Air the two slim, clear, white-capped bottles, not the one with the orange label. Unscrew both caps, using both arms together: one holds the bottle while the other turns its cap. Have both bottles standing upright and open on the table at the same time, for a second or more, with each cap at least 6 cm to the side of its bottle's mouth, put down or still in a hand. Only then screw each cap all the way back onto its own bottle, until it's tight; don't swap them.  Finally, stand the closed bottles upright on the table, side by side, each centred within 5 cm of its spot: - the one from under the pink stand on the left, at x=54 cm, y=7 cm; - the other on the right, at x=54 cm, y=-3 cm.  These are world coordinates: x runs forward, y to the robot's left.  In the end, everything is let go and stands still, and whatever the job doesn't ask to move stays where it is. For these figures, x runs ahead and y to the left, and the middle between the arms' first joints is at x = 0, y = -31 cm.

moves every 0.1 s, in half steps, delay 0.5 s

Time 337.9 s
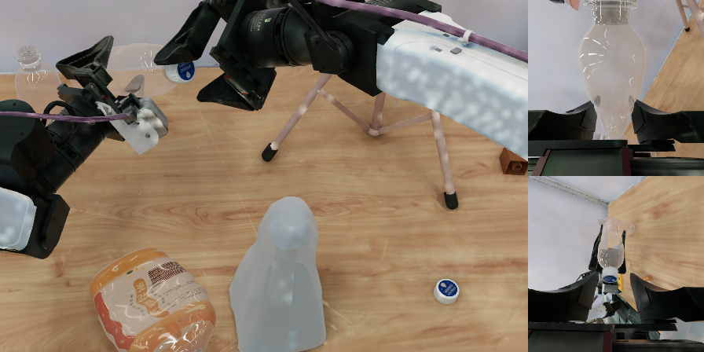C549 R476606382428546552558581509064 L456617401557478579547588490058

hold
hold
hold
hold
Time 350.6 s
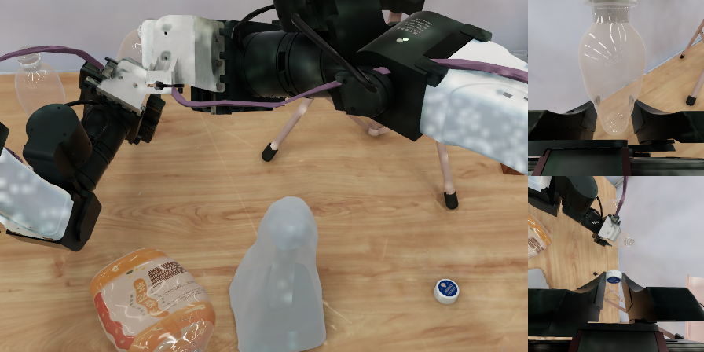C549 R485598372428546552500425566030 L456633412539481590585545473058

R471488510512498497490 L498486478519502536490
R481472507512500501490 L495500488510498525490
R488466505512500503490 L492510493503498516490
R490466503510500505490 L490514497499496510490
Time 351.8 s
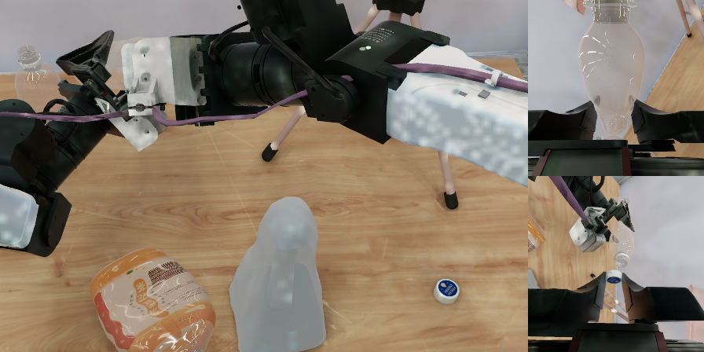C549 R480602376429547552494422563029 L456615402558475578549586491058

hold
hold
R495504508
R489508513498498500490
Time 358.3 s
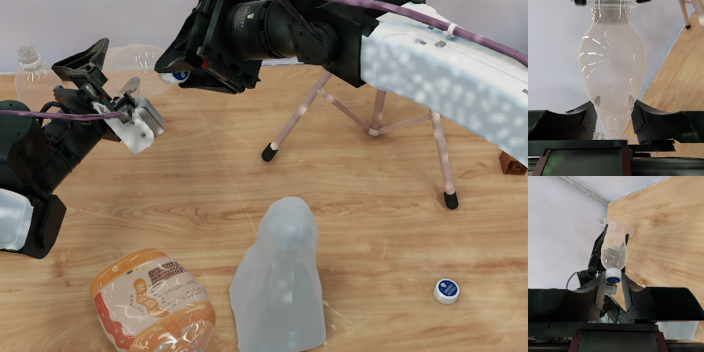C549 R473606383428546552562577518029 L454618402556479580548587489058

R502500502506496496490 L500478498510500499490
R504502504 L500482498508500499490
R504502502 L500484498508500499490
R504504502492506505490 L500484498508500499490
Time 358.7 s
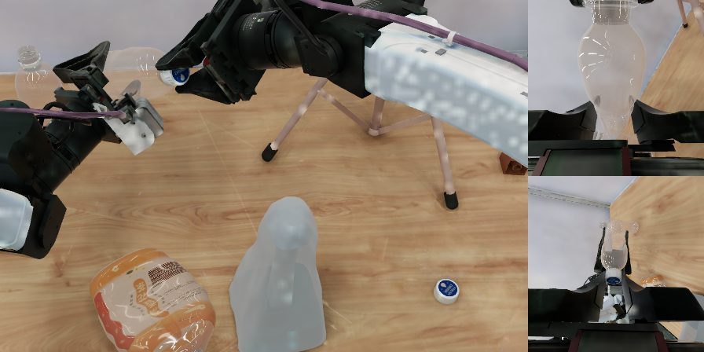C549 R473607383428546552551586495029 L454620402556481580547587487058

R504504502481514515490 L500484498506500498490
R504504502470520522490 L500484498506500498490
R502506500460524529490 L502484498506500498490
R504504498466522523490 L502484498508500499490
R504504498475516518490 L502482496508500499490
R504502498483512511490 L502480496508500499490
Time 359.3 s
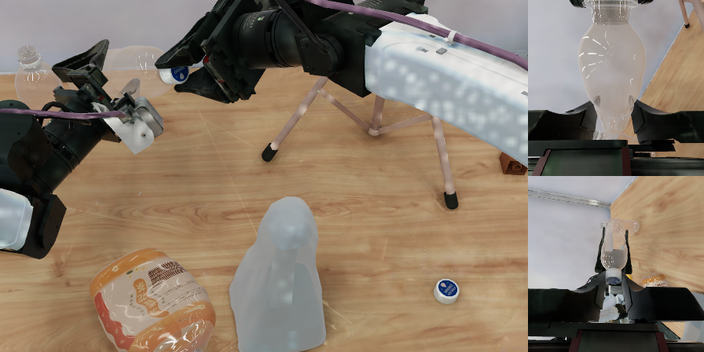C549 R473606383427545551550586494029 L454619402556480580548587488058

R506500498487510509490 L504480496510500499490
R506500496489508507490 L504480496510500499490
R506500498489508507490 L504480496510500499490
R506500498491508507490 L504480496510500499490
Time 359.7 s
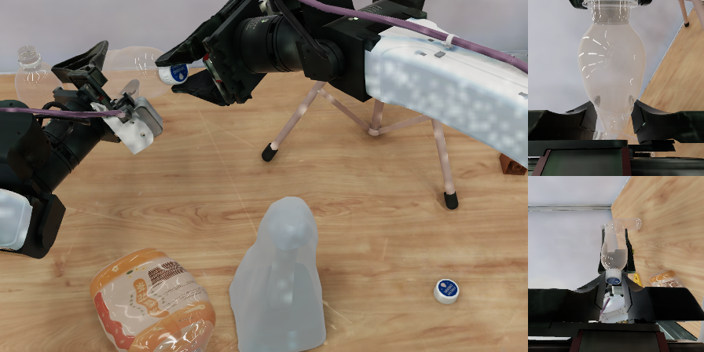C549 R472607383427545551542589481029 L454620402556481581548587488058

R506500498491508507490 L504480496510500499490
R506500496491508507520 L504480496510500499490
R506500498492508505520 L504480496510500499490
R525490486490508505519 L504480496510500499490
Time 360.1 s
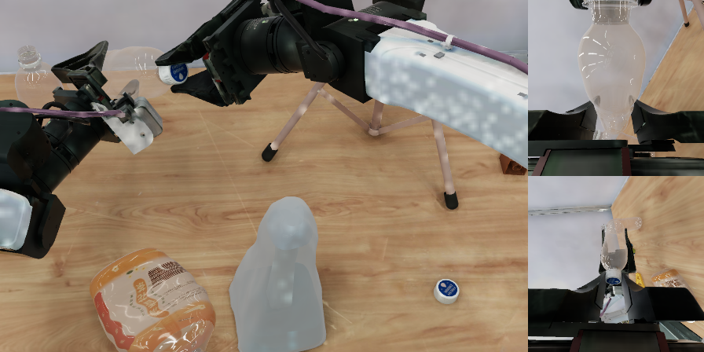C549 R472607383427545551541589479029 L454620402556481581548587488058

R542474473496504502500 L485498507500494500490
R584492452499488486500 L464512503492488493490
R619506435504470470500 L450518496489484487490
R644532433507452456500 L427530478476478470490
R648558429508440446500 L403544462463472457490
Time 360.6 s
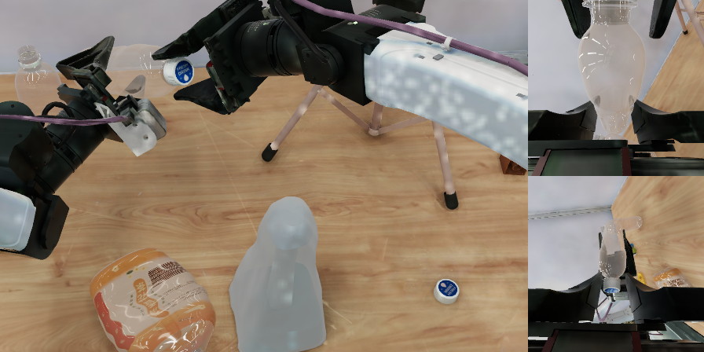C549 R472607384427545552538589475047 L457616401559477577548587490058

R637580420507428440500 L377546458454464442490
R623584409507420440500 L367548462451462434490
R617576411508416442500 L351558476447460428490
R616576421508414444500 L338574488446460424490
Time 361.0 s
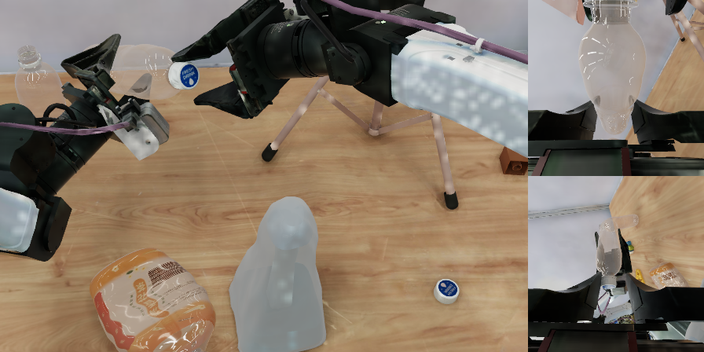C549 R481607381427548549542588476048 L459615399561474575548587491058

R622580423506416444500 L325586505446464426490
R624582421506416444500 L322596514448468426490
R627580420506418444500 L329602529453474432490
R630578422508420442500 L343614538455482436490
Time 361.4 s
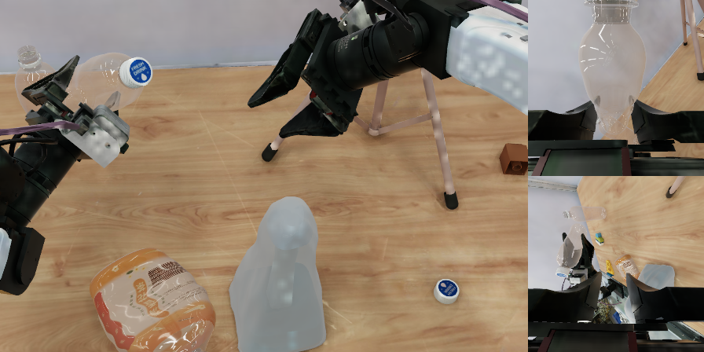C549 R502619376434567533568572490048 L446616391548472583567573486058

R634586422507422440500 L361622561458490441490
R639590420505424440500 L372616574462494445490
R638584426507424440500 L397620592466496447490
R639574435509424440500 L416630604466496451490
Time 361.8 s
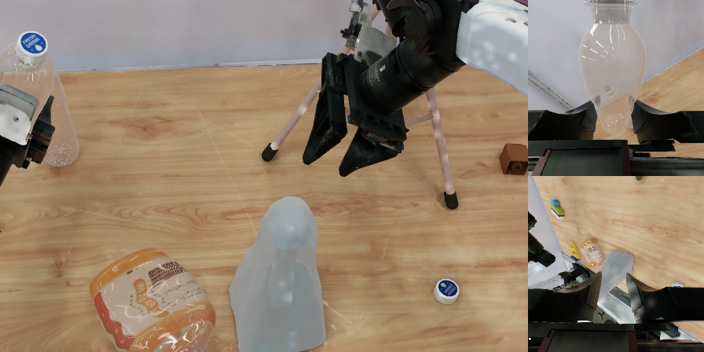C549 R518632369445583514583552518048 L422619391526473593588546489058

R629556446514428447500 L441646590465496457490
R617542463518432453500 L454658573465494463490
R590520479517446465500 L463644535468492471490
R567508491514458475500 L469622516472490478490
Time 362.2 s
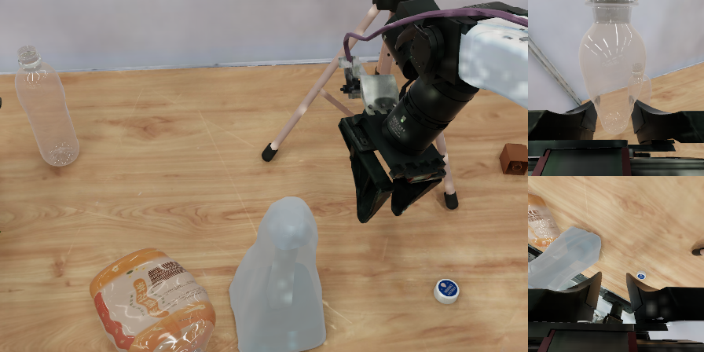C549 R536648360467595501584528547048 L401628400516477596596524490058

R542492499511472485500 L472592500477490484490
R526484498509482493500 L472568500481490486490
R516480495504488496500 L472554500485490489490
R513478491502490498500 L472552500485490491490
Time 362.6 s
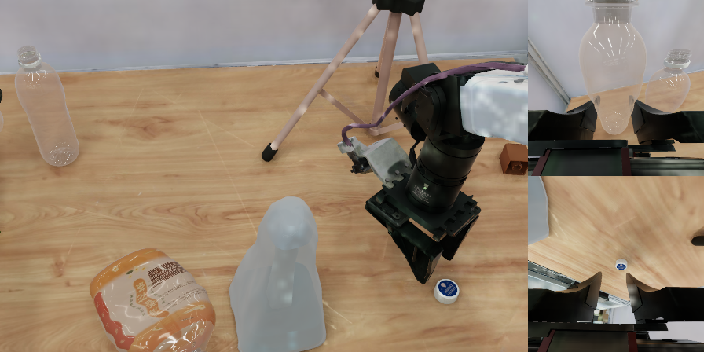C549 R553661350493600495570509571048 L395640415515480597599510487058

R513478487500492498500 L472554498483490491490
R511478485500494500500 L472556498483490491490
R509480485 L472556498483490491490
R507488487 L472556498483490491490
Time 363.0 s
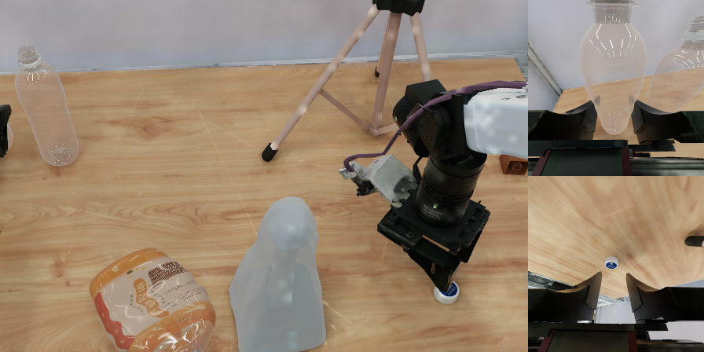C549 R558664351500600499561500579048 L395648416515483598599506486058

R505498484494498498500 L474552498483490491490
R503504486494498498500 L474540498485490493490
R501504490 L482524499490492495490
R500504496 L490512499494496498490
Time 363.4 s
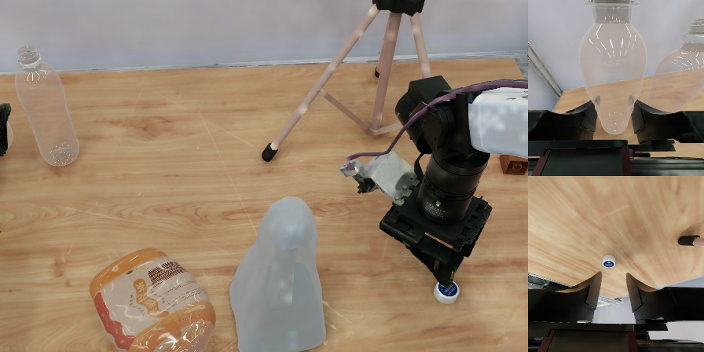C549 R558662352500600503559498580048 L395648416515483597599505486058

L498504500
hold
hold
hold
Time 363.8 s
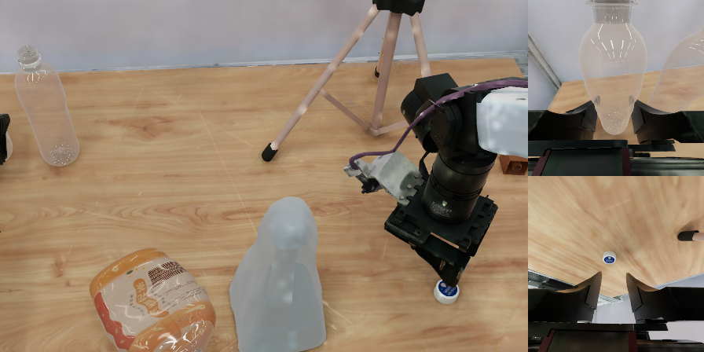C549 R559661351501600502558498581048 L392653416511488599599502489058

hold
L502498500500500500531
L502498500500500500531
L502498500500500500529
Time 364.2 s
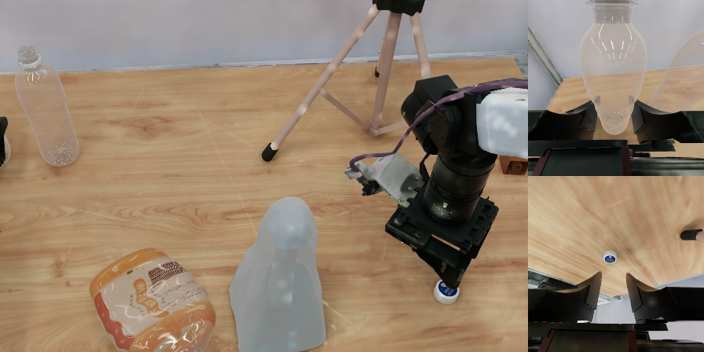C549 R559661350501600501558498581048 L391655416510490599600500490058

L502496500
L500494494
L499492488
L498488474496500502500
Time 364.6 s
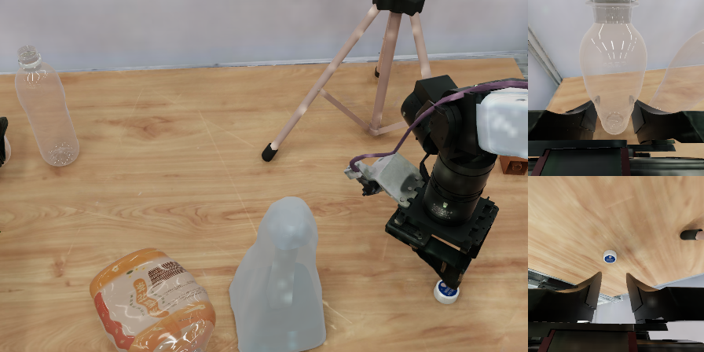C549 R559661350501600501558498581048 L391655416510490599600500490071

L497484460494500502500
L496478448490500501500
L496464448494502504500
L506460442492502505500
L517464435490500505500
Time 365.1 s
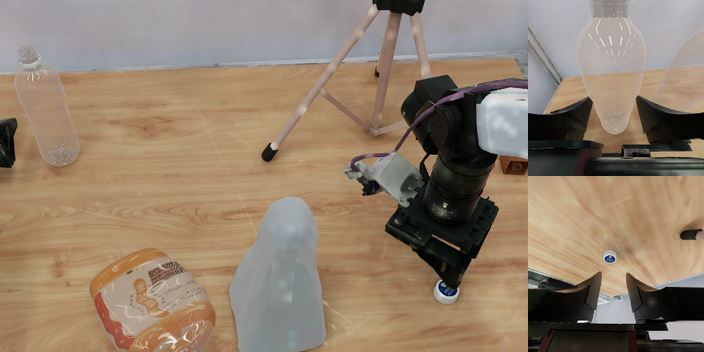C549 R559661350501600501558498581048 L391655415510491599600500490088

L542470423488496505500
L559468416488492505500
L594476431490486505500
L624484451492482505500
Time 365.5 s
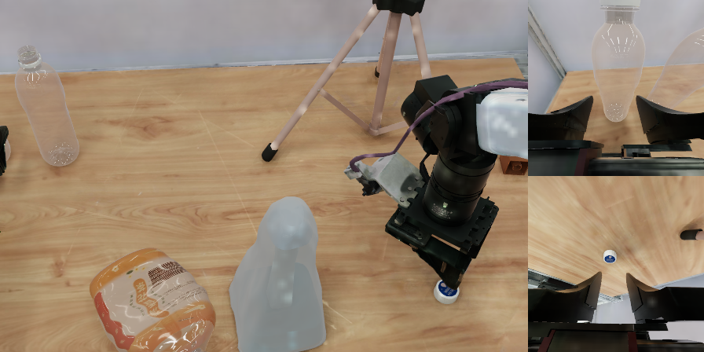C549 R559661350501600501558498581048 L390653409507495600600498493088

L631496488494480506500
L614510509494478506500
L563514515496476506500
L529508518498476506500
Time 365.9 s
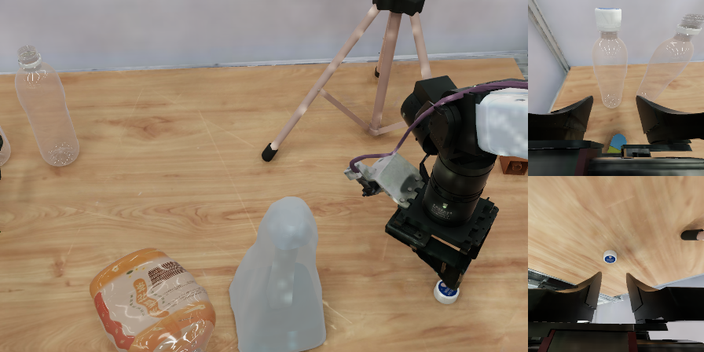C549 R560661350501600501558498581048 L394648398504501600600497496088

L497506516500480504500
L493508510500486504500
L496508502498492504500
L502508500
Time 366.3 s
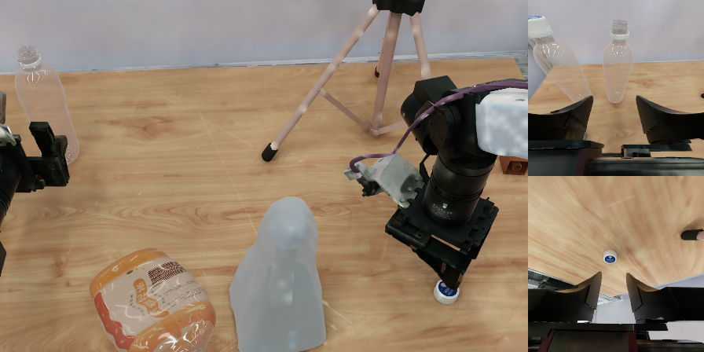C549 R560661350501600501558498581048 L419646396503504600600498497088

L506504500
L506502500
L506502500
L504502502
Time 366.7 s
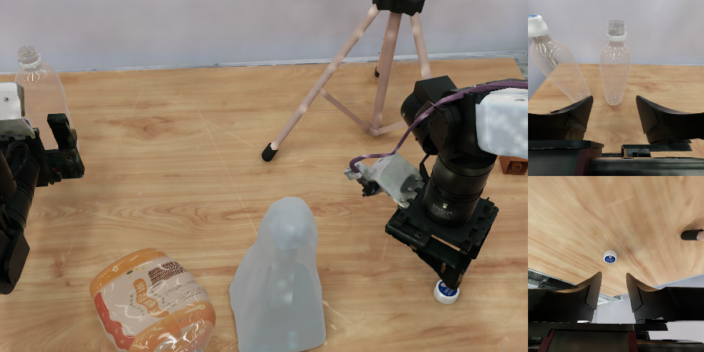C549 R560661350501600501558498581048 L419646398493504600600498507088

L502502502
hold
hold
hold
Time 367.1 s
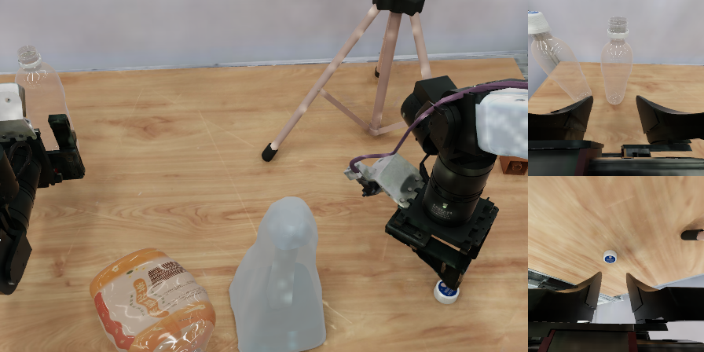C549 R560661350501600501558498581048 L419647398492505600600499509088

hold
R496508498498502502512 L501502514504498500500
R494516496498502502512 L502508528508492501500
R492528493498502504509 L501512544512492501500
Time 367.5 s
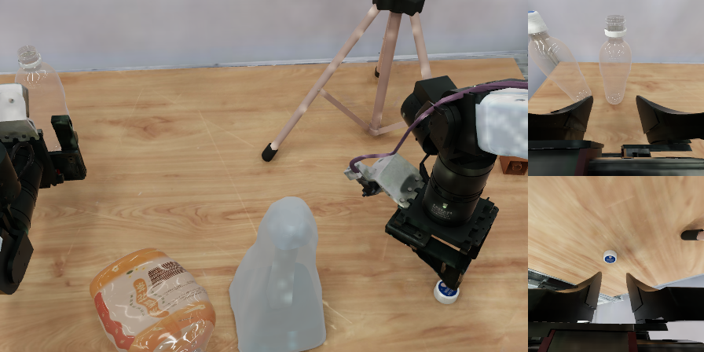C549 R560661350501600501558498581048 L420647398492505600600500508088

R490534493 L498510552516492501500
R488536499500504504500 L490502555518492501500
R488536503 L487494559522494502500
R485536507502502506500 L488492557522496502500
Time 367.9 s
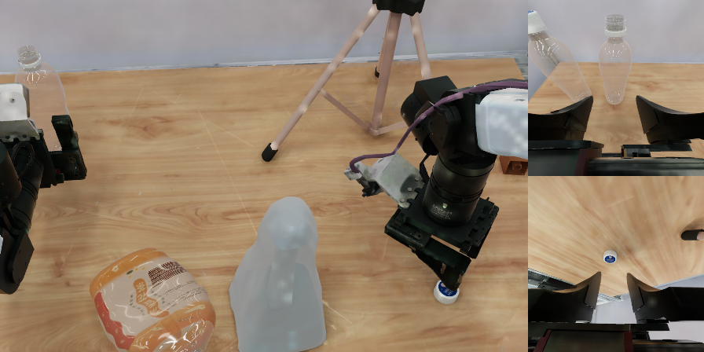C549 R560661350501600501558499581055 L420648399491505600600500509088

R486536505502502506500 L486494555522498502500
R485528507504500506500 L487494541518498501500
R485522507504500506500 L490490529514500501500
R485512507504500506500 L489484513512500501500
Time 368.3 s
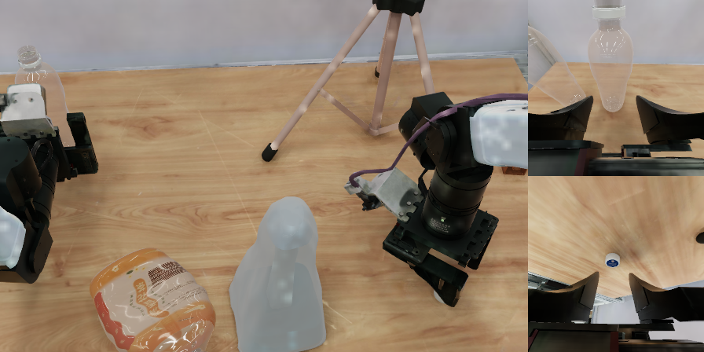C549 R560666348502600498559500581060 L420653407489502599599501511088

R485506507504500506500 L488480505510500499500
R488502505 L488482501508498499500
R488502503 L486486501506498498500
R488500501 L488488501
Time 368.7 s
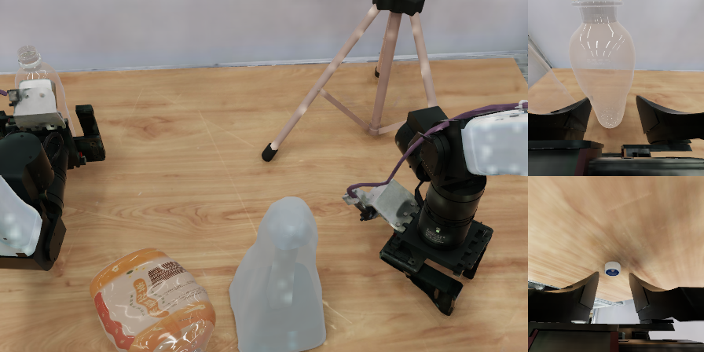C549 R560671348502600497559501581060 L420656416488495599599501512088

R488500501 L488488501
R490500501 L490488501
R492500499 L492492501
R496500500 L498496500
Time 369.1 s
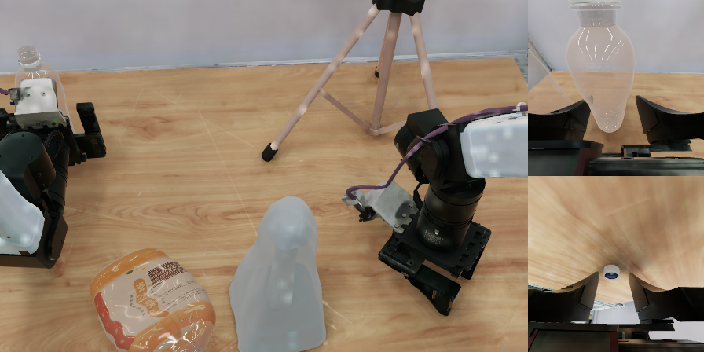C549 R560672348502600499559500581060 L420655417488493599599501512088

hold
hold
hold
L504502500
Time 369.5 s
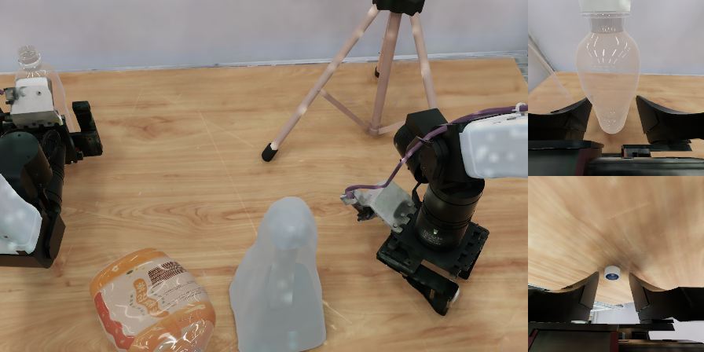C549 R559672348500600499559501581060 L419654417487491599599501513088

hold
hold
hold
hold
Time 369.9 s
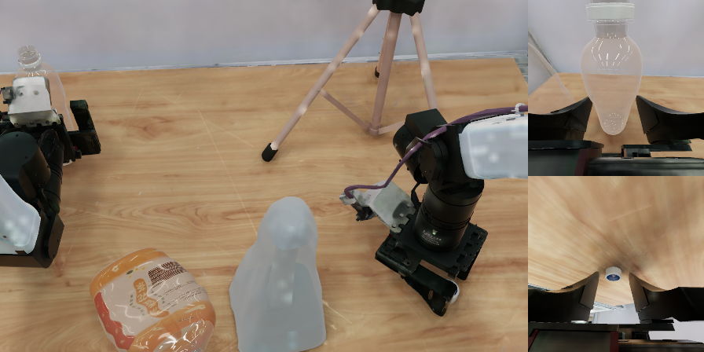C549 R558673348499600499559501581060 L418653417487490599599501513088

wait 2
R500498502500500498460 L502502500500502500460
R500498502500500498460 L502502500500500500460
R500498502500500498460 L502502500500500500460
R502498502500500498472 L500502500500500500460
R502498502500500498472 L500502500500500500460
R502498504500500500472 L500502500500500500460
R500482504 L500494500
R500466504 L500486500
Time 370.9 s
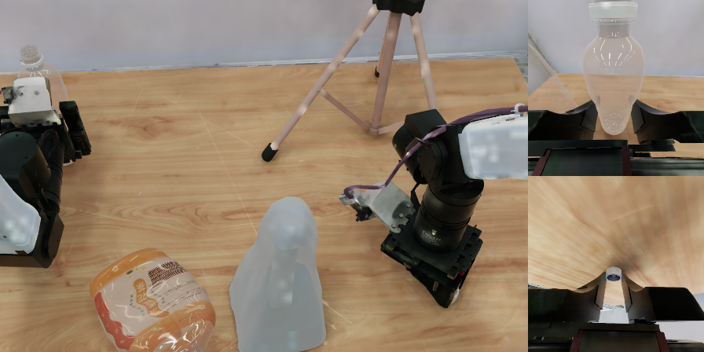C549 R558673348499600498559502581029 L419653417487490599599501513058

R479424514510494505490 L506462496502502504490
R458386521519488510490 L512438495501504510490
R431360531533478517490 L531416486506512527490
R413354533540472521490 L546396477511518541490
R404366529540466525490 L565400469514526555490
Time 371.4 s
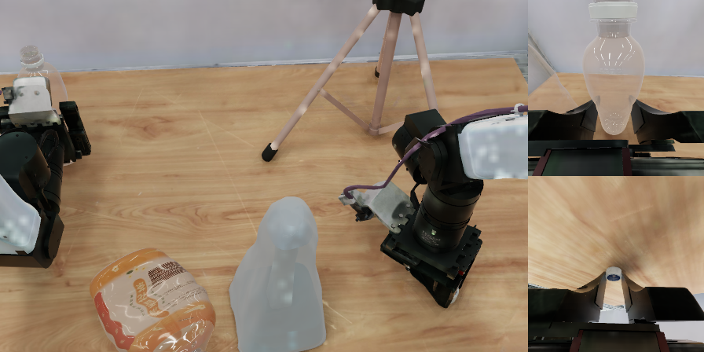C549 R558672348499600498559502581029 L419653417487490599599501513057

R398378526540462525490 L577420464513528563490
R392382528542460525490 L579430462515530567490
R385378533546458526490 L575430460519530568490
R381372539552458528490 L573422458525530568490
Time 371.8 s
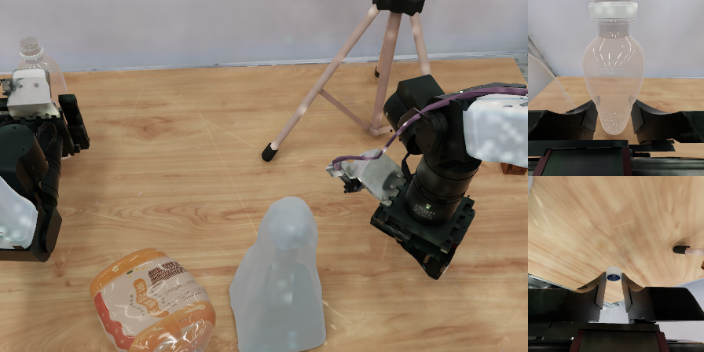C549 R551658353495599510554494584029 L420648417489488599599505511057

R376366547556458530490 L574414456529530568490
R376364549560458533490 L576414454533530567490
R372358552561456535490 L576418452533530567490
R370356550563456535490 L574422450535530565490
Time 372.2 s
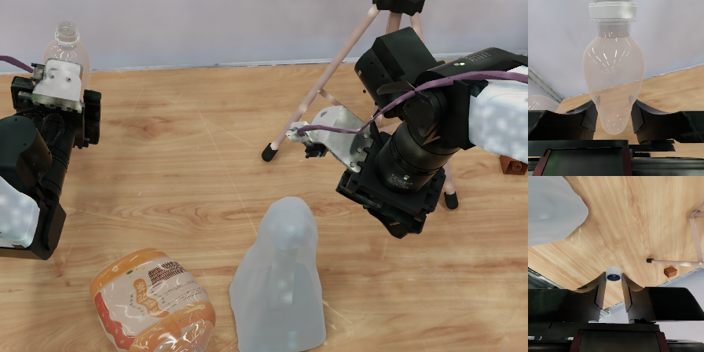C549 R536641356482595527540482590029 L430639414507484598596529498057

R368350552565456537490 L572428447535530565490
R362350551565456537490 L566436451534528559490
R357352555565456537490 L560444454530524554490
R361384561556462532490 L545464463521518542490
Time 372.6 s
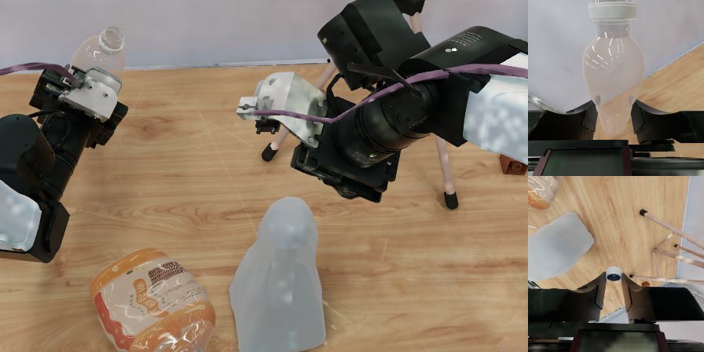C549 R519626360465584541524466591029 L440630410527479594582556489057

R367420566546470526490 L533480468511512533490
R399456558533480519490 L520494475504508522490
R426470546523486514490 L510502481501504514490
R456462531519492514490 L505502484499502510490
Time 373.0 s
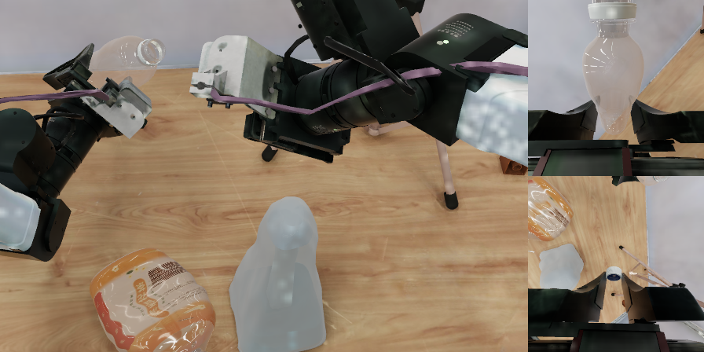C549 R502610365445567551513447584029 L450620405547475585562577489057

R468452522517494513490 L503502486498500506490
R475450516517494513490 L501502486498498506490
R479456512515494511490 L501502486
R481460513513494511490 L501500488
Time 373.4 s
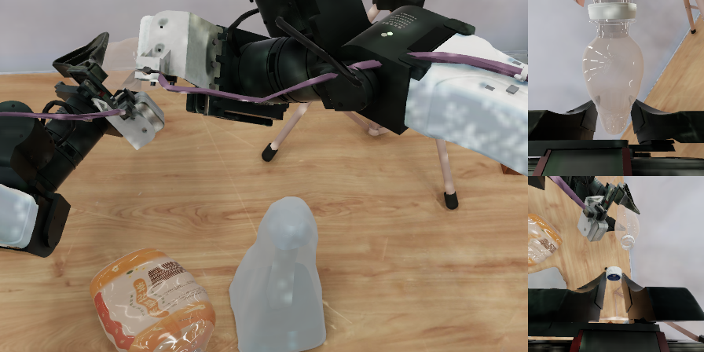C549 R485605372434554552507436576029 L455616403556475579550586492057

R481462511513494509490 L500496494
R483466511511496509490
R487476507508496507490 L496502500
R492492503 L498504500
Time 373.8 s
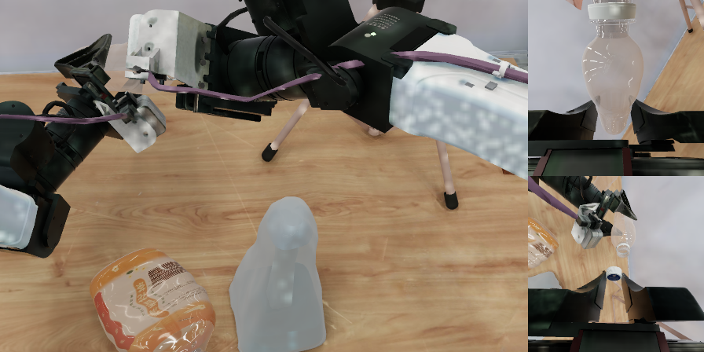C549 R483604374433552552507434575029 L455617402557476579548587491057

R496502502
R500506500
R502504500 L498498502
hold
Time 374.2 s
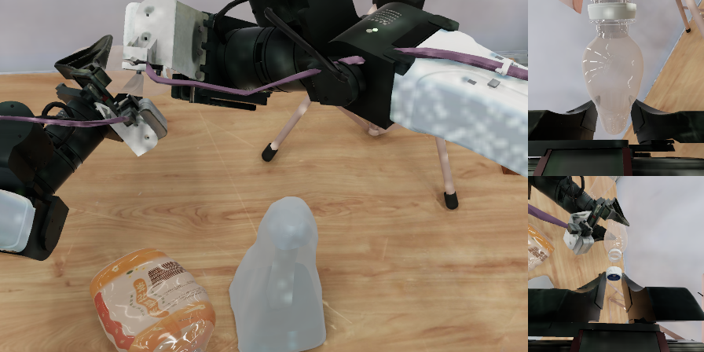C549 R481600375430547554508431572029 L456616401557477579547588491057

hold
hold
hold
hold
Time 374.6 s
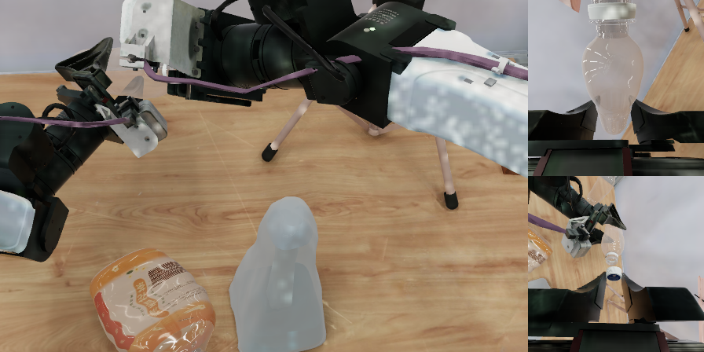C549 R480599376429546553508430571029 L456617400557478579547588491057

hold
hold
R504502498
R504502498
R504502498
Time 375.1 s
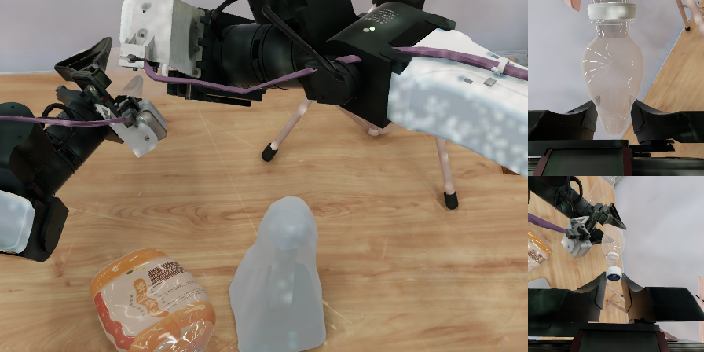C549 R480599376429546553508430571029 L456617401557478579547588491057

R504502498
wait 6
R496506502502500502490
R490514503502498506490
R485516507
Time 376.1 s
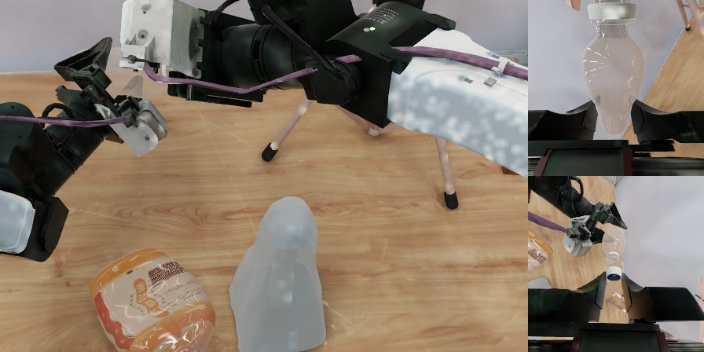C549 R480600376429547553507430571029 L456617401557478579547588491057

R481518511
R481510511
R481512513
R483516511
R485516509
R487512507
R487510507
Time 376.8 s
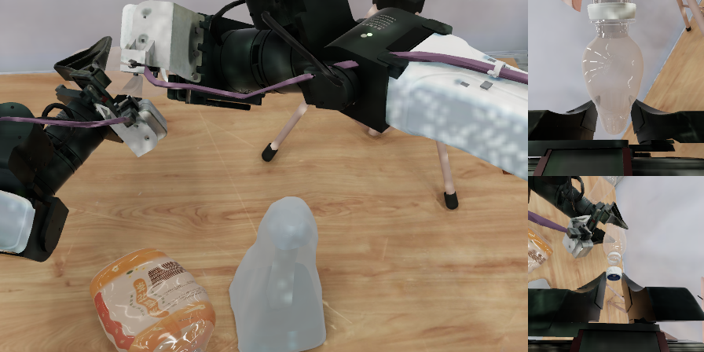C549 R480601376428546553508430571029 L456616400557477579547588492057

R487510507
R490512505
R492510503
R496506502
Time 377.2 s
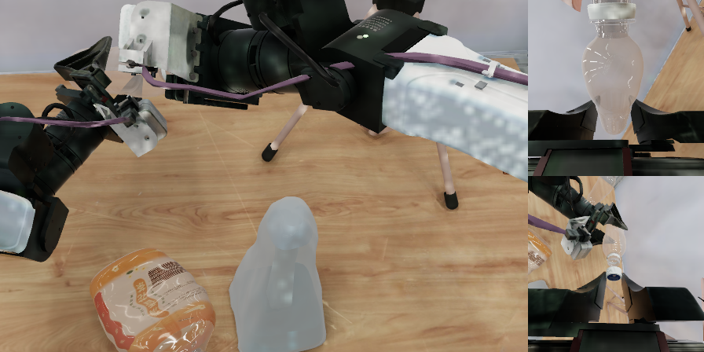C549 R479601377428545553508430571029 L456616400557477579547588492057

R498506498
R500506498
R500506498
R502506498
